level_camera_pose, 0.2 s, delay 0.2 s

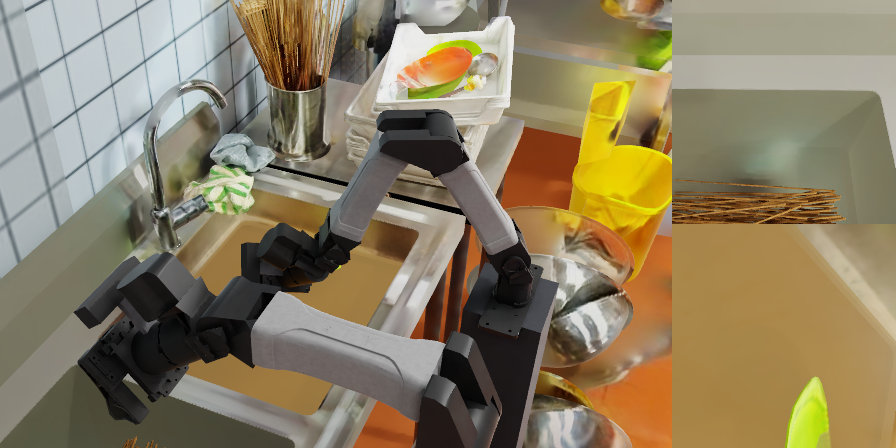R -93 1067 1192, -51 64 57, -3 -68 74, 2. L -246 789 670, -70 65 31, 40 0 92, 72. Camera 1287, 0 62 79, 100 0 0
R477767548449564557497432574002 L438697418430565531540500592072

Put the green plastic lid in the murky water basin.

R462790539439559553496430572000 L438697418430565531540500592073
